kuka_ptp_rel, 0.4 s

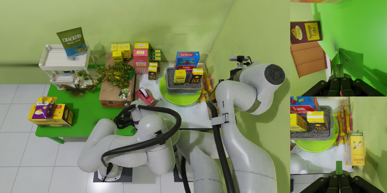R joints -9 -68 -19 -157 -9 117 -17, 294 -395 405, 47 0 -88, 0 -100 1, 0. L joints 68 -47 -130 -158 0 132 -50, 222 261 11, 0 91 -42, 0 -42 -91, 2. Camera -176 17 1143, 47 1 -88, 0 -100 -1

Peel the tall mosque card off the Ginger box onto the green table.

R: PTP_REL {A1 0.00, A2 -0.16, A3 -0.19, A4 -0.10, A5 0.00, A6 0.05, A7 -0.05}
L: PTP_REL {A1 -0.19, A2 -0.11, A3 0.03, A4 -0.01, A5 -0.28, A6 0.00, A7 0.15}
L: GRIP(0.2)
